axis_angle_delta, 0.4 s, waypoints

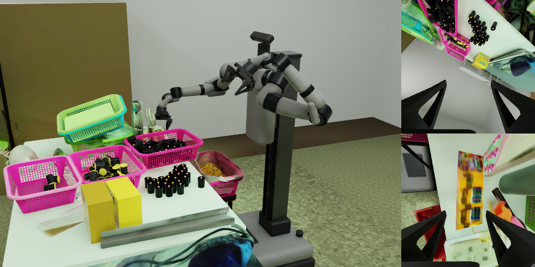R 448 -315 48, 21 32 -92, 98 -7 20, 77. L 278 258 415, 78 0 -63, -33 85 -42, 89. Camera 954 1765 807, -32 -88 -34, -94 34 0

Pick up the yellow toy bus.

right position: 0.5 0.3 -0.9; rotation: 0.27 -0.76 0.59 0.7; gripper: 3.8
